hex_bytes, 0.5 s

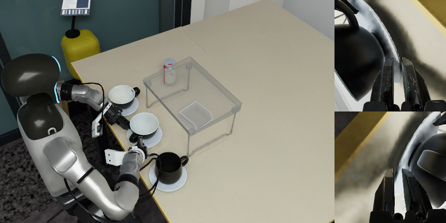R -87 999 756, 9 59 80, -11 -80 59, 10. L -135 999 843, 75 59 -30, -48 79 37, 9. Camera 1020, 0 73 68, 100 -1 0

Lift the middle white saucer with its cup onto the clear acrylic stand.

83FAB151A800800800FFF880503566800800800FFF
